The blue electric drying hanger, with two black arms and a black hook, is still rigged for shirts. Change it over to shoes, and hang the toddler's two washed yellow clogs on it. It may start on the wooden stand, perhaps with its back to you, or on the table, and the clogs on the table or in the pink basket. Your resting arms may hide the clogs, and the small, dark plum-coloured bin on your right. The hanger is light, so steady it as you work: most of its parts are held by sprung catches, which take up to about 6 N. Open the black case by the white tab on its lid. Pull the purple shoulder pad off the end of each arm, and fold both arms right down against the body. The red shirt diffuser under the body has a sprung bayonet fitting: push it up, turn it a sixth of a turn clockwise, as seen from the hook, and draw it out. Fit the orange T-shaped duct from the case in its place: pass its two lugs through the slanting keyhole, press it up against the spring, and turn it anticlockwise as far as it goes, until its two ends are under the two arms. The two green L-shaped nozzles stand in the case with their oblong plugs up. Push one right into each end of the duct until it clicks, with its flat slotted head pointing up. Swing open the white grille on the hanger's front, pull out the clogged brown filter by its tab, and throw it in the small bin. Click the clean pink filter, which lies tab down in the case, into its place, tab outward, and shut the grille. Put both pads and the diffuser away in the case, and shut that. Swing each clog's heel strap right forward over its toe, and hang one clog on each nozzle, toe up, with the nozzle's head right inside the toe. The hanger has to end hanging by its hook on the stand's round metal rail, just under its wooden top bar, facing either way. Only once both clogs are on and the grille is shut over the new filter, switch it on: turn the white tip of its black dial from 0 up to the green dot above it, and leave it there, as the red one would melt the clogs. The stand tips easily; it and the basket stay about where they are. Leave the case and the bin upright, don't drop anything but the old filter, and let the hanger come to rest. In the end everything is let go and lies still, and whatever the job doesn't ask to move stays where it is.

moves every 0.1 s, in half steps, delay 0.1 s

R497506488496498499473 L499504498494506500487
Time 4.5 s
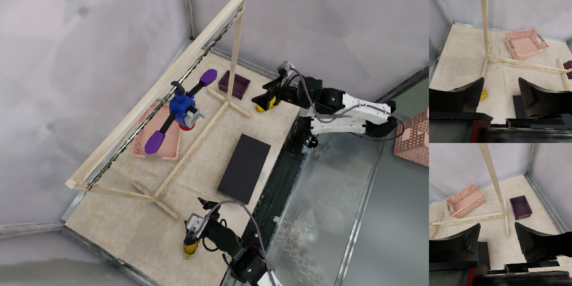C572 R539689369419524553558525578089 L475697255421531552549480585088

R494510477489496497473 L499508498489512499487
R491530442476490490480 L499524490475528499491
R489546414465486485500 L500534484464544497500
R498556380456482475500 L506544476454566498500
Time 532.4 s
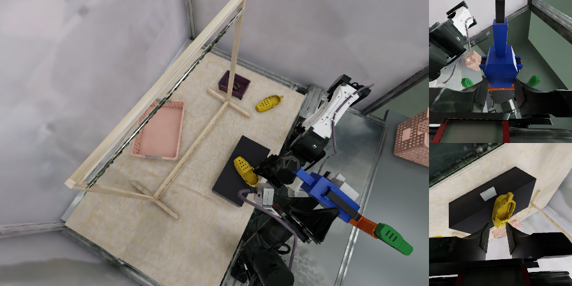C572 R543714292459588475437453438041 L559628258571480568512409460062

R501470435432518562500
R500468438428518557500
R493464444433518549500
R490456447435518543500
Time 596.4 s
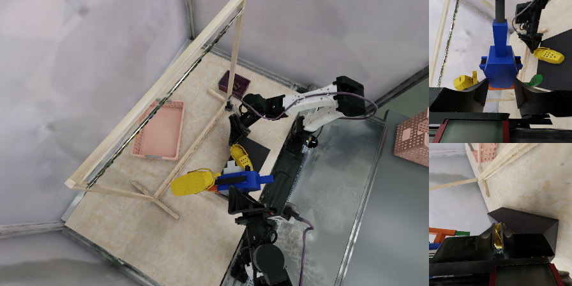C572 R511720325424549458544587523014 L512657270490515598551586492062

L498492499
L500492500
L500492500
L500492500
L500494500
L498494499
L498492499
L500494500
L500494500
L500492500
L498494499
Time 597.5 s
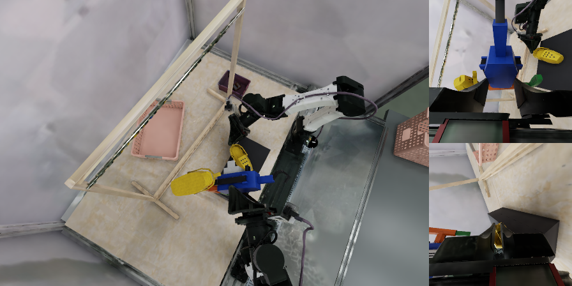C572 R511719325424550458544587523014 L512657270490515598551586492062

L500494500
R498492499505496505490 L500492500
R495484497511494509490 L500494500
R492472494526486520490 L498494499
R493466489536478527490 L498492499
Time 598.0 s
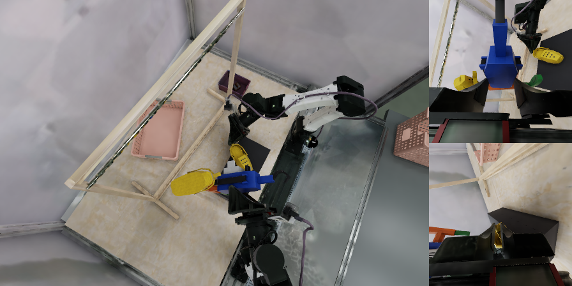C572 R510718325424549458540587528014 L512657270490515598551586492062

R494458487549472534490 L500494500
R494454487556470539490 L500492500
R500450485562470543490 L500494500
R502448483564470545490 L498494499
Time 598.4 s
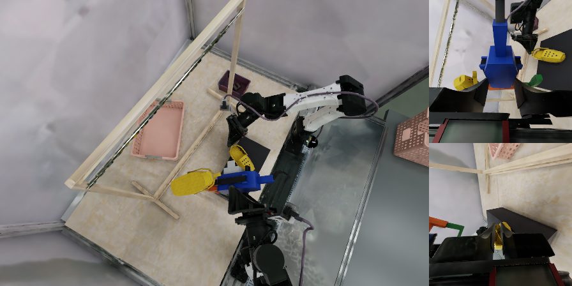C572 R508712321423546455520584551014 L512657270490515598551586492062

R505452482565470547490 L499494498
R508456483566472546490 L500494500
R512462482566474546490 L500494500
R514464482566476546490 L498494501
